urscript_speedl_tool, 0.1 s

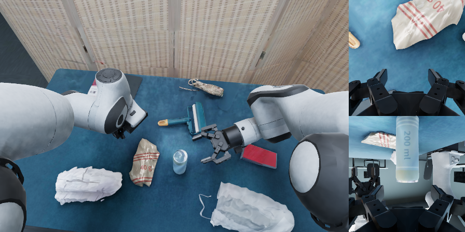R 88 691 276, -93 21 -29, 30 1 -95, 80. L -185 733 382, -3 100 1, -60 -1 -80, 70. Camera 853, 0 85 52, 100 0 0

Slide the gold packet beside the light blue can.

speedl(in_tool([0.000, 0.000, 0.000, 0.00, 0.00, 0.00]), a=5) # right
rq_move(15) # right
speedl(in_tool([-0.001, -0.003, -0.004, 0.00, 0.00, 0.00]), a=5) # left
rq_move(45) # left
